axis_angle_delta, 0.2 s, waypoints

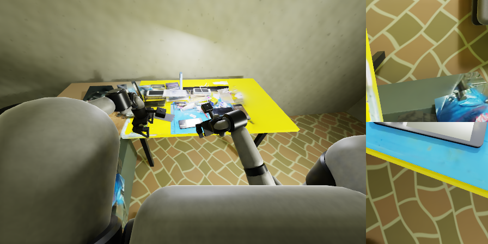R 505 -55 133, 56 24 -79, 40 -91 1, 89. L 479 223 157, -1 -18 -98, -100 4 1, 89. Base. Camera 62 62 626, 70 0 -71, 0 -100 1

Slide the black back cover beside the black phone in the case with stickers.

right position: 0.0 0.0 0.0; rotation: -0.65 -0.08 -0.75 0.1
left position: 0.0 0.0 0.0; rotation: -0.96 -0.13 -0.24 0.1
base: 1.0 0.1 -0.3
